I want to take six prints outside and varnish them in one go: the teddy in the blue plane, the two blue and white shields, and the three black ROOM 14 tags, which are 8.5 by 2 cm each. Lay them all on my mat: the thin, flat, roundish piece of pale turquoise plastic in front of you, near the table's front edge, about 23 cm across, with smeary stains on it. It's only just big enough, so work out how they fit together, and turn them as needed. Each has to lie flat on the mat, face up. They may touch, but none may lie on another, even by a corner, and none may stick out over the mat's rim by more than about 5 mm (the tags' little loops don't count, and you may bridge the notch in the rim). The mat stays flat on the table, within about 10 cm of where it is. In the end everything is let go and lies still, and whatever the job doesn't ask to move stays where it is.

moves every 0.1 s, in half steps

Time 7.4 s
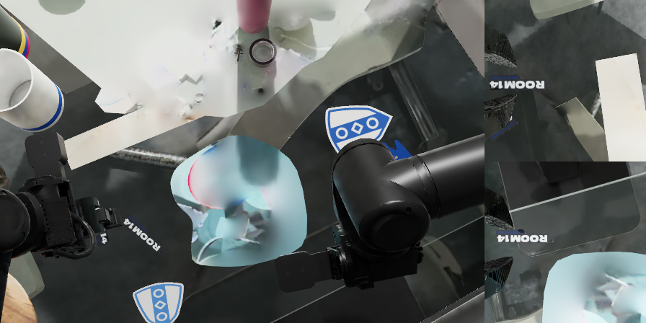C581 R543736247500600500480500598037e601639276 L438744259500600499596501527036e434635197

L502504501
L502506501
L503506499
L503506499
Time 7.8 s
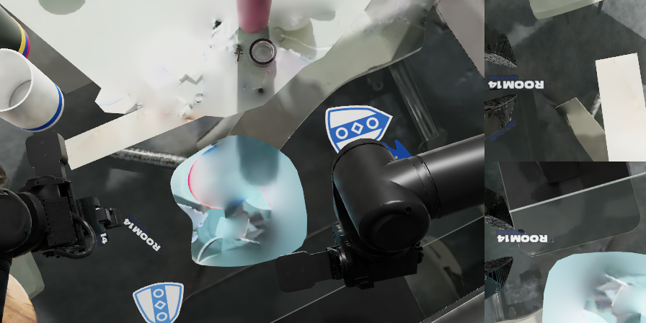C581 R543736247500600500480500598037e601639276 L438744259500600500596500527036e435635197

L503506499
L500500500
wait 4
L503500499500500500494
L503500497500500500494
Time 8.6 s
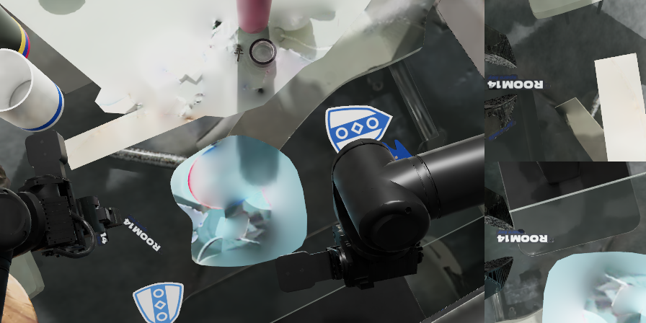C581 R543736247500600500480500598037e601639276 L438744259500600500596500527034e435635197

L503500497500500500489
L502500496500500500489
L500500496500500500489
L495500496500500500489
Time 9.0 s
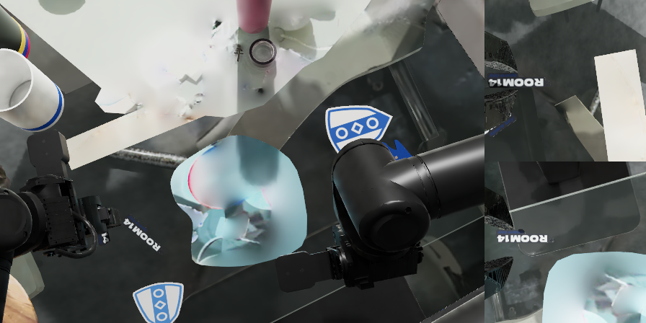C581 R543736247500600500480500598037e601639276 L439744259501600500596499527022e435635197

L493500495499500502489
L495500496499500502489
L498500495499500502490
L500500496498500499494
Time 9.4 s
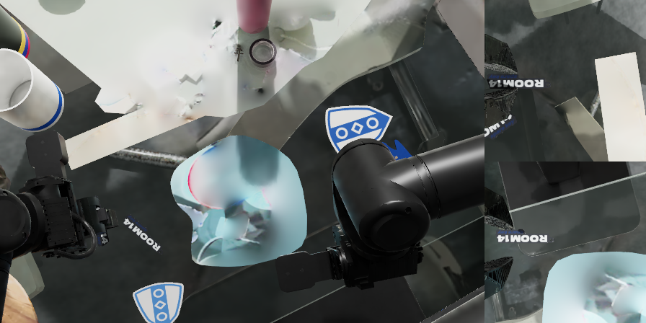C581 R543736247500600500480500598037e601639276 L439744259500600500596500527019e434635196

L501490498498500499494
L500480500500500500494
L516472509503496499504
L528470510502492501500
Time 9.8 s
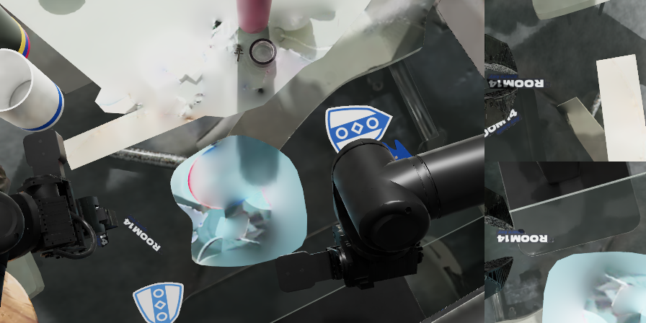C581 R543736247500600500480500598037e601639276 L440740258499600499596501529019e435636195

L554482516501488498500
L571492521501484498500e528522496
L552496515501488498500
L549498512501490498500
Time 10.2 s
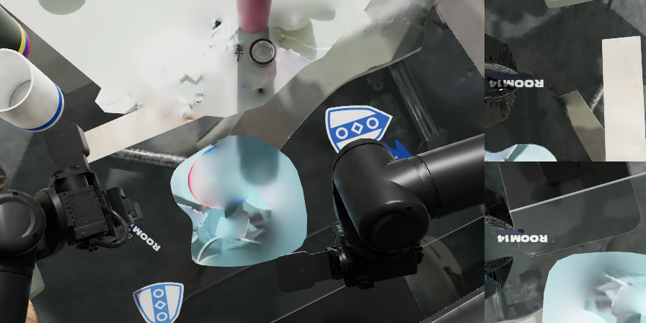C581 R543736247500600500480500598037e601639276 L450738261499600499593501538019e439639194

L560498518502484501500
L566498519503486497500
L565498516502486496500
L558498517500484500500
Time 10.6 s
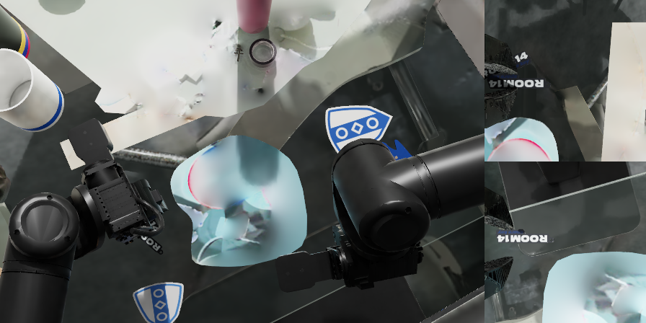C581 R543736247500600500480500598037e601639276 L462738263499600499588501548019e445644193

L562496517501488498500
L537496509501492498500
L528496510501494498500
L528498511503492499500
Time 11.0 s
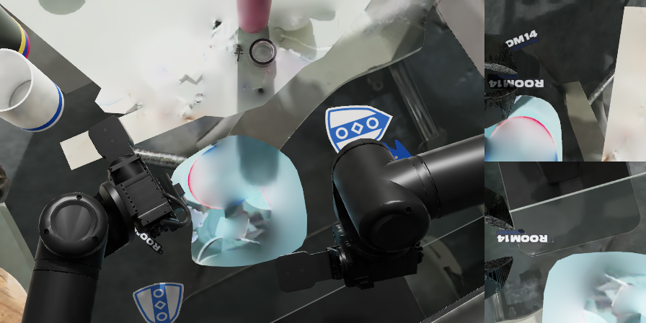C581 R543736247500600500480500598037e601639276 L470738265500600499585501553019e450646193

L531496513503492499500
L523496507500494500500
L520496508
L516496509501496498500
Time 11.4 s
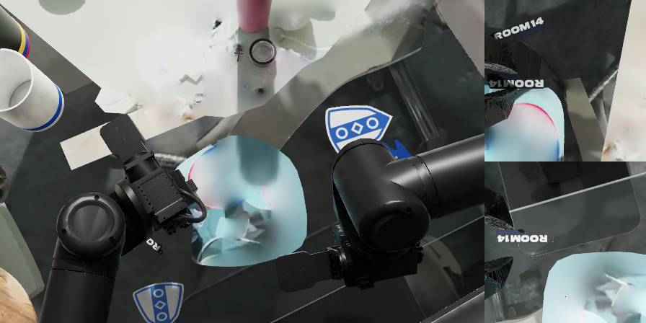C581 R543736247500600500480500598037e601639276 L474738266500600499583501556019e453648193

L517498507
L517498507501496498500
L517496507500494500500e497498501
L510496506e492496503
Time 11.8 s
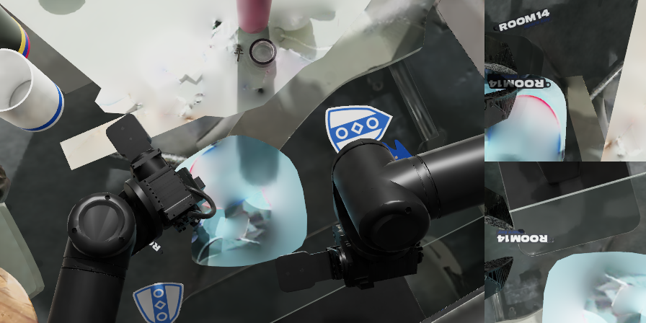C581 R543736247500600500480500598037e601639276 L477738267500600499581501559019e454648194

L502496505
L498496506
L500496504
L500496504
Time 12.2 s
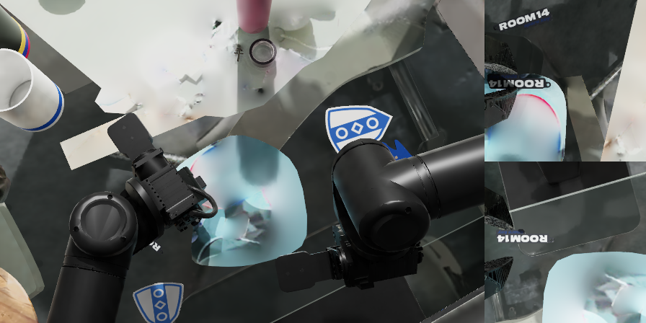C581 R543736247500600500480500598037e601639276 L477738267500600499581501559019e453648194

L500498504
hold
hold
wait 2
R500504496 L502506501
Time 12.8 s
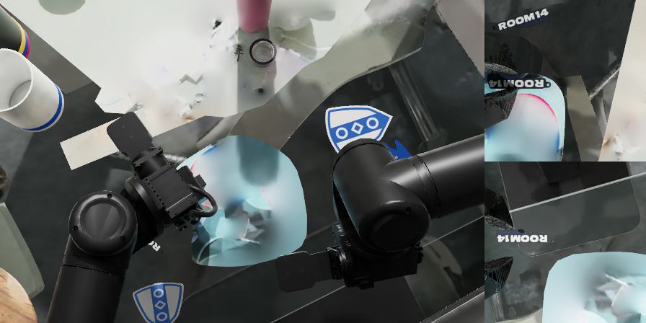C581 R543736247500600500481500598037e601639276 L477738267500600499581501559019e453648194

R501508492 L504512502
R501508487 L503514503
R501506483499502502500e489492517 L501512503
R499510487e485488522 L501510503
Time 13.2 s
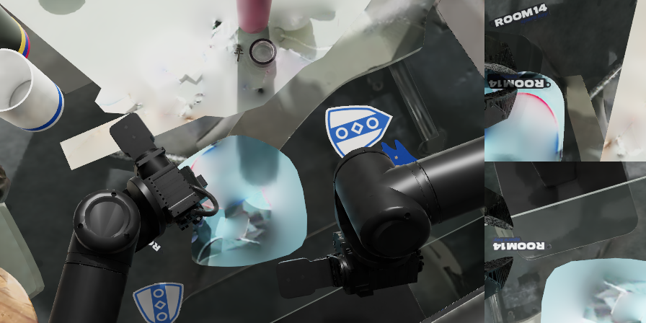C581 R543738244499600500482500598037e600639277 L477741268500600499581501559019e454648195

R505514504 L502508501
R500514504 L502506501
R499514497 L499506502
R496514494e483496510 L499506502
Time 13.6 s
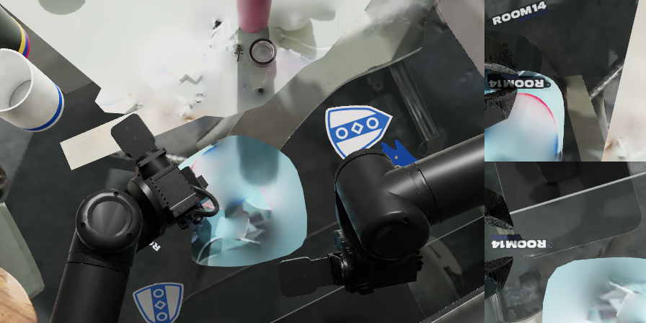C581 R544741244500600500482500598037e599638278 L478742268500600499581501559019e454648196

R496514494e482496512 L499504502e489496500
R497512503 Le489496500
R496508500
R497506497
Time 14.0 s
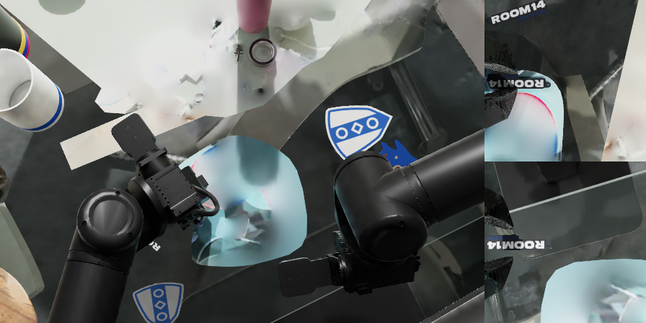C581 R544743244500600501482499598037e597637280 L478742268500600499581501559019e453648196

R495504496
R497504497
R495504496
R497504497e489496506
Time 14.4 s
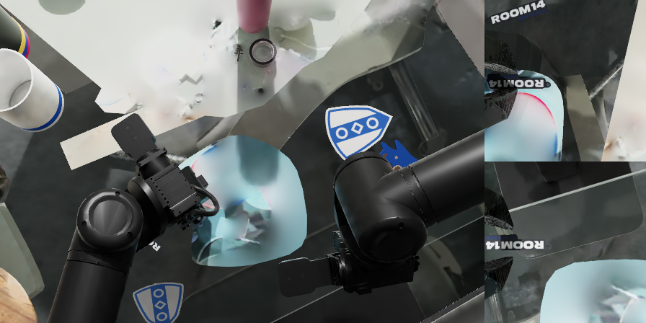C581 R544744244500600500482500598037e597637280 L478742268500600499581501559019e453648196

R495504496e488496508
R500500500
hold
R500498500
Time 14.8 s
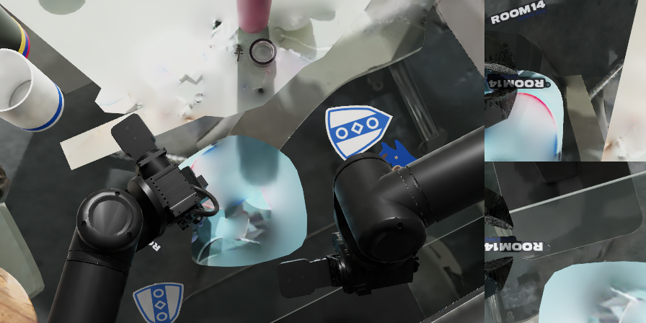C581 R544744244500600500482500598037e596637281 L478742268500600499581501559019e453648196

hold
hold
hold
hold
R498498499500500500494 L500500500500500500517
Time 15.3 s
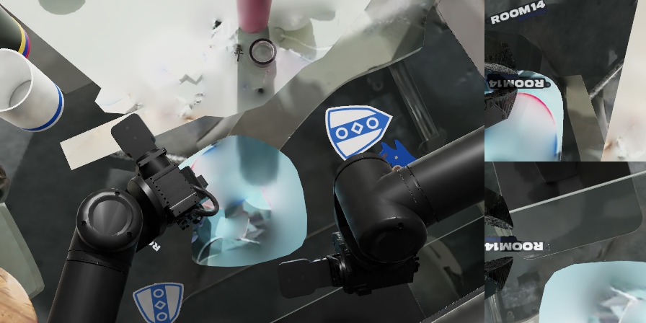C581 R544744244500600500482500598036e596637281 L478742268500600499581501559020e453648196

R498498499498500499494 L500500500500500500517
R498500499498500499489 L500500500500500500514
R497500501500500500489 L500500500500500500506
R498498499500500500489 L500490500
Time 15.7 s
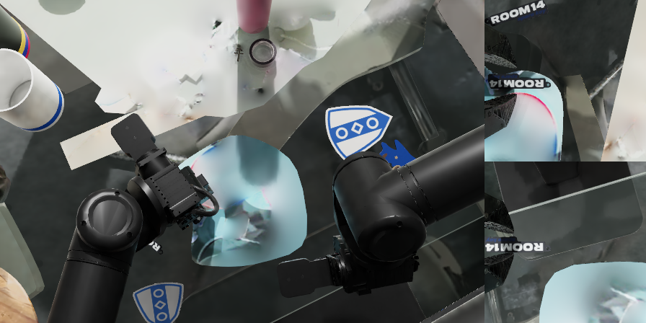C581 R544744244500600500482500598025e596637281 L478742268500600499581501559035e453647196

R497498501500500500489 L500480500
R497498501500500500489 L482478491500494500500
R500498500500500500489 L465482481500488500500
R500498500500500500490 L445492471500482500500
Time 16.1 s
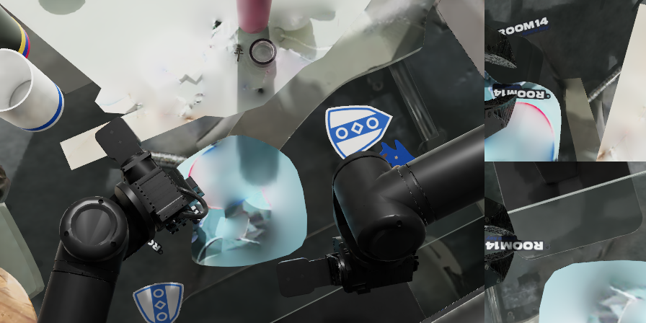C581 R544743244500600500482500598020e596637281 L473738265500600499577500563035e450647192

R498498499500500500494 L438498466500478500500
R500498500500500500494 L455500473499484502500e472486467
R501490498500500500494 L461502475500486500500e473484471
R501482498500500500504 L453502472502484501500
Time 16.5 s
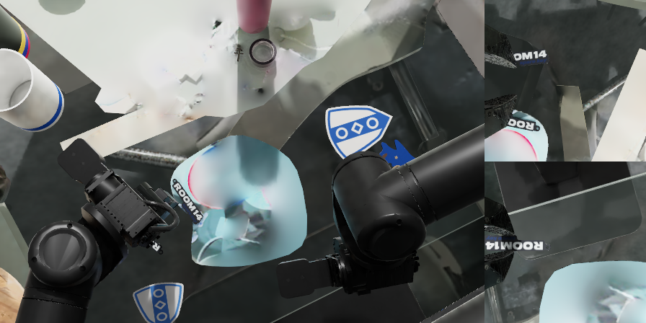C581 R544742244500600500482500598020e595636281 L462738260500600499569500573035e445644185

R486476503500498500500 L451504471499484502500
R474474506500494500500e472490516 L468504478500490500500
R446480510499488502500e444490520 L484502491
R430490517502484501500 L493500495
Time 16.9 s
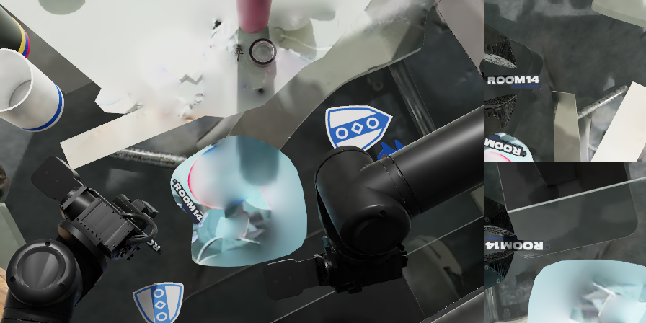C581 R537738245501600499476501597020e589635284 L456739256500600499564501577035e443643181

R424496516502484501500
R432498509501486503500
R443498511501488503500
R470500505500492500500e456482512
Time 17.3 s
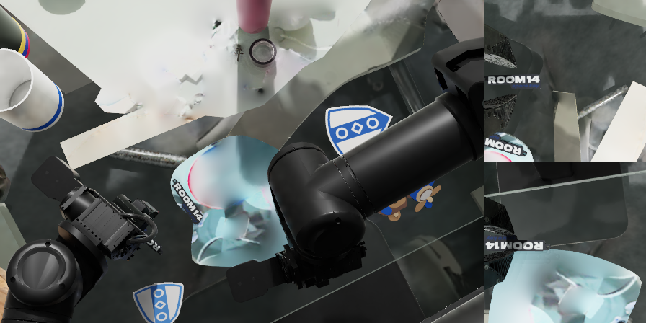C581 R526738246500600499468501595020e577634285 L456739256500600500564500577035e443642181

R474500506502494501500e461482512
R474500511503492499500 Le488492502
R470498509502494501500 Le488492504
R476498505502496501500
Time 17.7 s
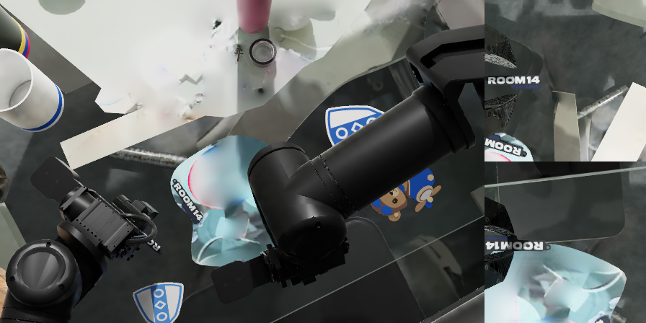C581 R521737247500600500464500593020e570631286 L456739256500600500564501577035e441642181

R483500504500496500500
R484500502
R483500504500496500500
R484500502e477488503
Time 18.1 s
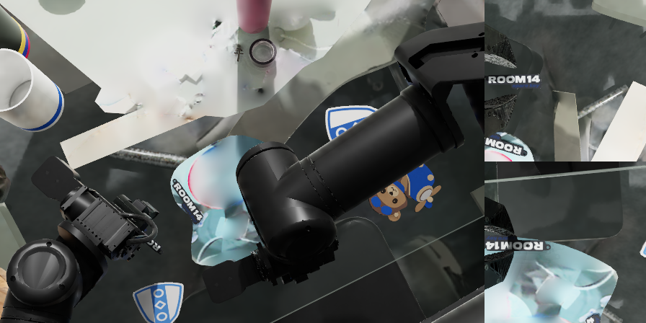C581 R518738248500600499462501592020e567630286 L457739256500600500564500577035e441642181

R485500505502496501500
R491500505
hold
hold
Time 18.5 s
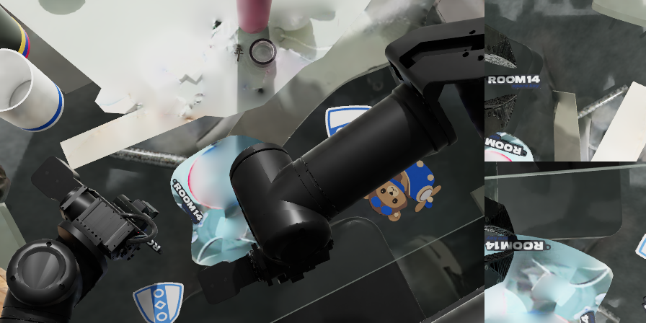C581 R516737248500600500460500592020e565629286 L456739256500600500564500577035e441642181

hold
R498508499 L502508501
R496514500 L502514501500498500500
R496516498 L501518498
R497514497 L501516498
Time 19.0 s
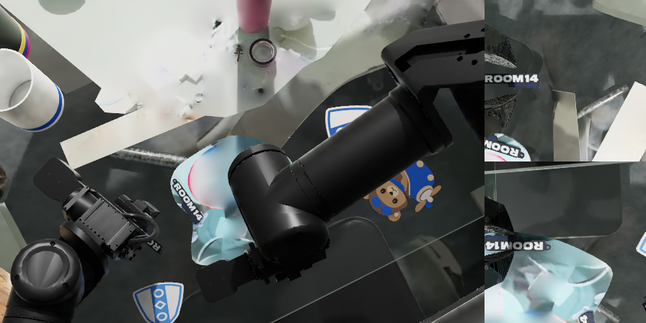C581 R515740249500600500460499592020e564629285 L457741257500600500563500577035e442642182

R500514496 L501516498
R502514496 L503516499
R503512497 L501514498
R502506496 L500508500
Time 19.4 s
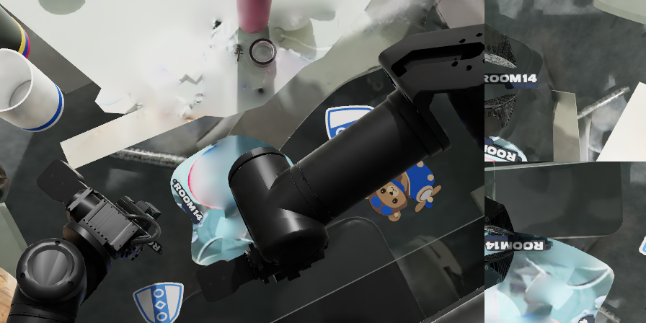C581 R515742249500600500460500592020e563630285 L457744256500600500563500578035e443643182

R502502496
hold
hold
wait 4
R500500500500500500540 L502500496500498500494
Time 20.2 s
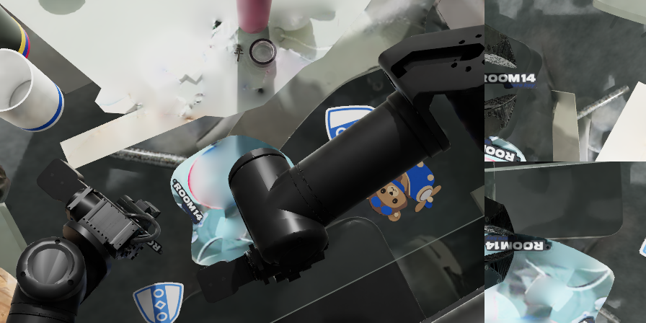C581 R516742248500600500460500592024e563630284 L457744257500600500563500578035e443643183

R500500500500500500540 L502500496500498500494
R500500500500500500540 L502500496498500499489
R500500500500500500540 L500500496498500499489
R500490500500500500537 L498500495500500500489
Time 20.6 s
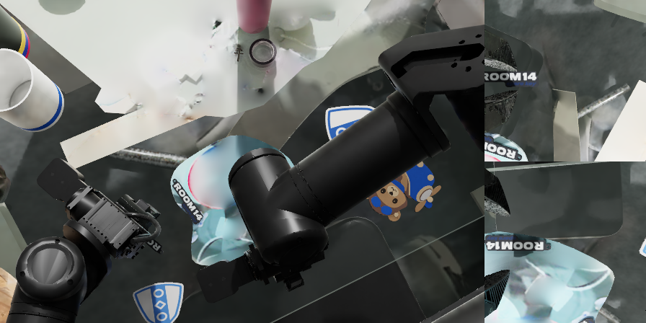C581 R516742248500600500460500592075e564630285 L457744257501600500563500578025e443643183

R500478500500502500526 L498502495500500500489
R504478506500510500513 L498502495500500500489
R508484512500518500500 L500500496499498502489
R520492510501526498500 L500500496499498502490
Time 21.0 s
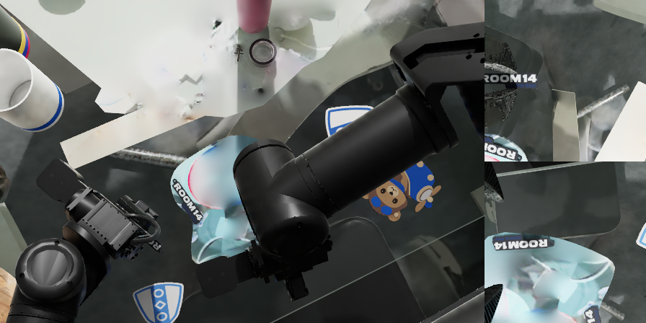C581 R516738249500600501468499595095e567631285 L457744257500600500563500578020e443643182

R522498509498530499500 L500500496498500499494
R527502509498534499500 L500500496498500499494
R529502514501538498500 L499500497500500500494
R529504508498538499500 L499500497500500500504
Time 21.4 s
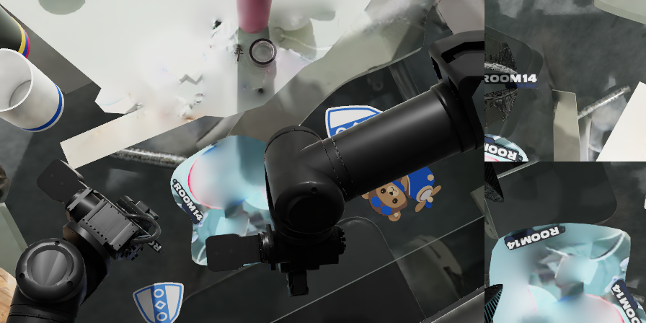C581 R520738251500600500493500600095e577634284 L457744256500600500563500578020e443643182

R528504510498538499500
R530504510498538499500 L498490499
R530502510500538500500e560516481 L500480500
R530502510501538498500e559516479 L515472515502498501500
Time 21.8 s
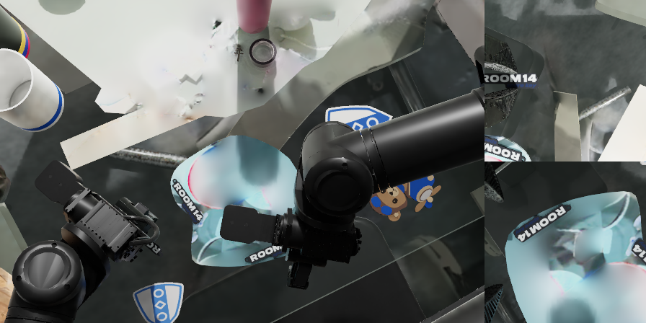C581 R525738254499600501520499598095e588636282 L457741256500600499563501578020e443643182

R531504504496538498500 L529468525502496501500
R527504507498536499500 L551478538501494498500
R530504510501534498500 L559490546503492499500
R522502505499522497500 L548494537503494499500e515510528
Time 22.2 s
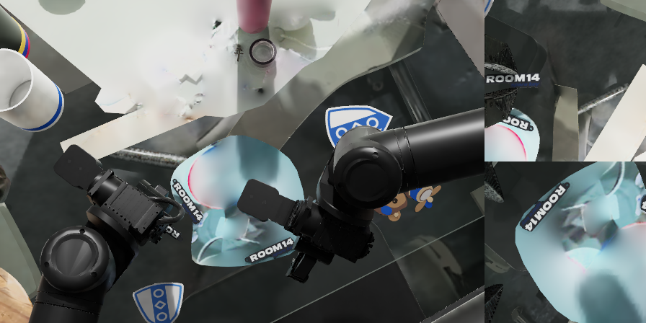C581 R530739255500600500543500590095e597638279 L466738262500600499559501581017e448646185

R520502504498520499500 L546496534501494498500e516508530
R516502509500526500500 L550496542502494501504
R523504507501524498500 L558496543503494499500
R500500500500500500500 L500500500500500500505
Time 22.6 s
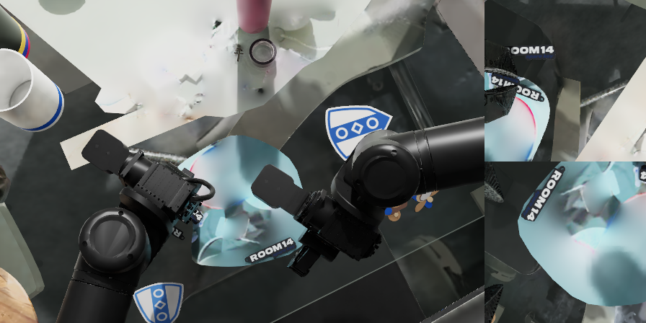C581 R532739256500600500555500583095e602638277 L475738268500600499556500583011e452648190

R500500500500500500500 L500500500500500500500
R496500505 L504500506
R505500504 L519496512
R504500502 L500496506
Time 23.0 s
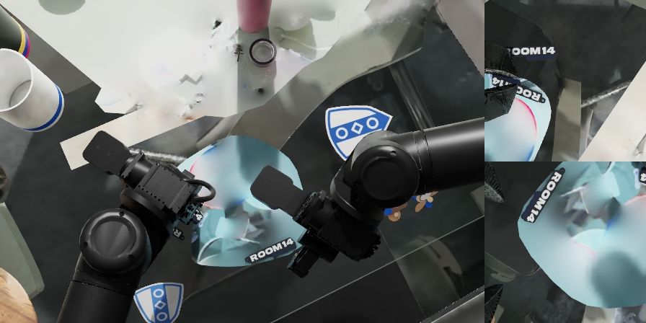C581 R532739256500600500556500583095e602638277 L475739267500600499555501583008e452648190

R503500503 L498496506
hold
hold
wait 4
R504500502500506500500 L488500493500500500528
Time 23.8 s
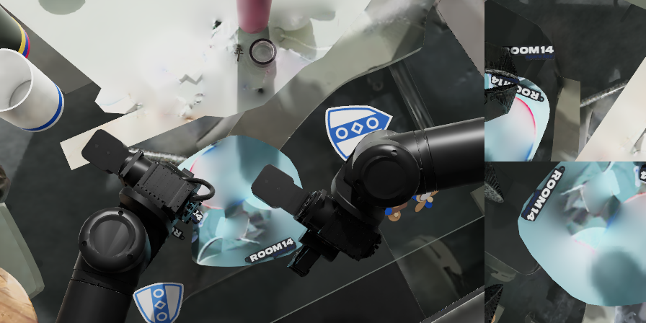C581 R532739256500600500557500582095e603638277 L475738268500600499555501583012e452648190

R509500504500514500500 L476500486500500500528
R517500505500524500500 L463502478500500500520
R522502505500530500500 L461504475500500500508
R526502504498532499500 L464504477
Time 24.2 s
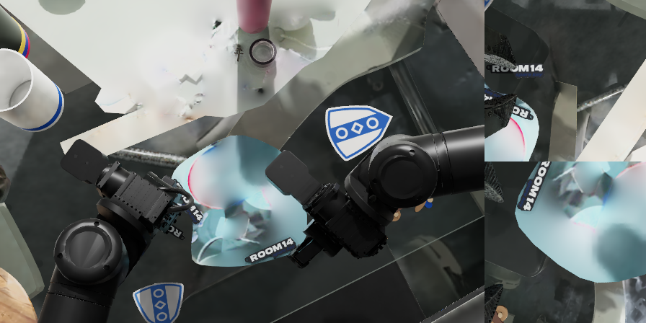C581 R535739258499600501571500571095e608638275 L467738264500600499555501584035e448646187

R528502505498534499500 L475504481
R529504508498536499500 L491502490e482488492
R531504504498536499500 L500502496e484490498
R528504505499536497500
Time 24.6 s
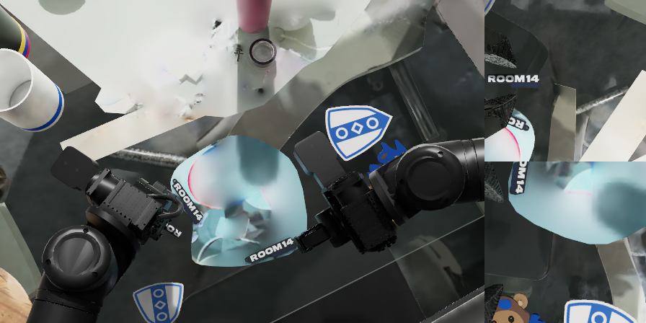C581 R540739261500600500587500549095e616637271 L465738262500600499555501584035e445644185

R529506503499536497500
R526506504500536500500
R529506503500536500500
R528506501498536499500
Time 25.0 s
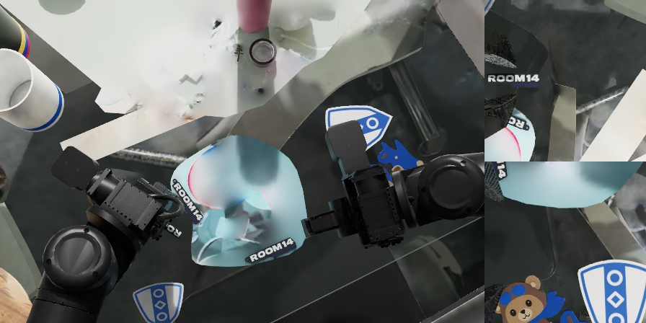C581 R545740263500600501597500524095e622637266 L465739262500600499555501584035e444644186

R527506503498536499500
R526506504498536499500 Le487492501
R527506503497536501500 Le486490503
R524506504499536502500e523500464
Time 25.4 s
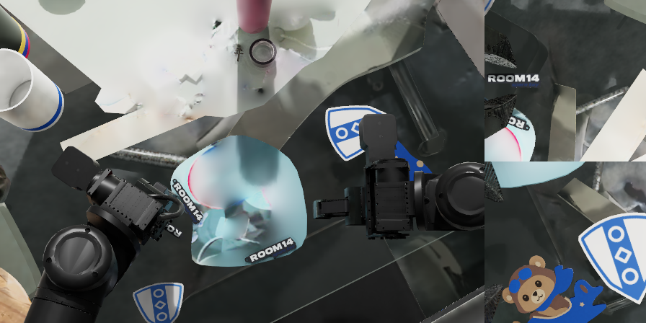C581 R550741265500600500600500497095e626636261 L465739262500600499555501584035e443643186

R526508504500536500500e520502463
R525508502498536499500
R522508500497536501500
R521508502499536502500
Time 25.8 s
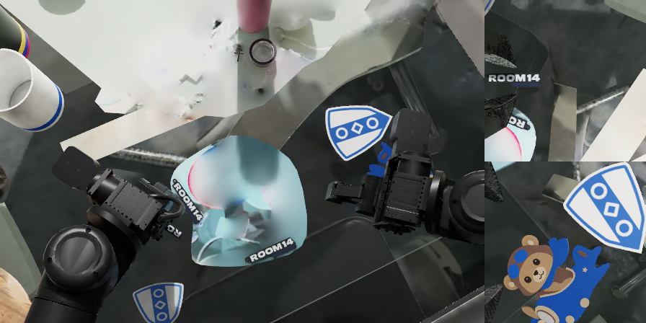C581 R555742267500600500596500471095e630636255 L465739262500600499555501584035e443643186

R523510501500536500500
R519508501500534500500
R513506499499528502500 Le487492501
R509506499499522502500 Le486490503
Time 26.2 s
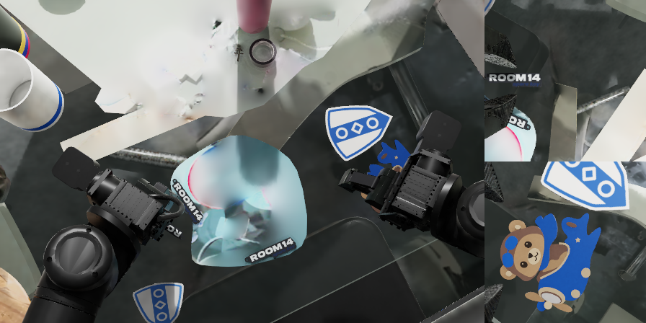C581 R560744269500600501586500450095e631636251 L465739262500600499555501584035e442642187

R505504498497512501500
R503504499499512502500
R507506503500516500500
R509506499500518500500
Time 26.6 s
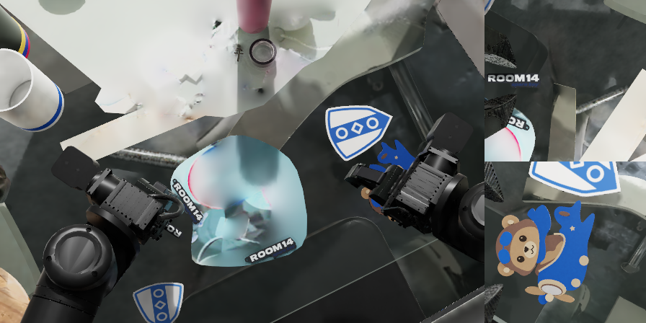C581 R561744269500600500581500441095e632636249 L465739262500600499555501584035e441642187

R508506501500518500500
R503504497500510500500
hold
hold
